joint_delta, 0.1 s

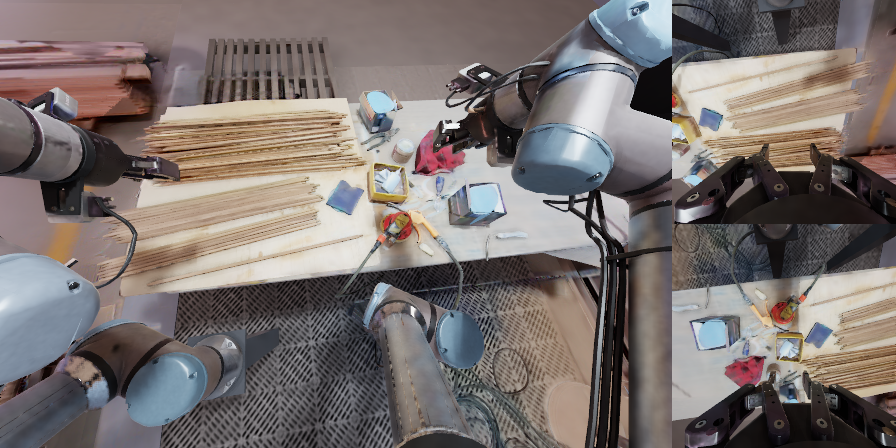R joints 60 -118 113 -103 -79 -20, 410 -332 364, 36 0 -93, 13 99 6, 45. L joints 60 -124 118 -106 -80 -21, 389 290 364, 42 -4 -91, 10 99 1, 67. Camera 92 -5 751, 37 -11 -92, -13 -99 6

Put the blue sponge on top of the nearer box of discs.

R624618491451429714459 L394566542434505463501
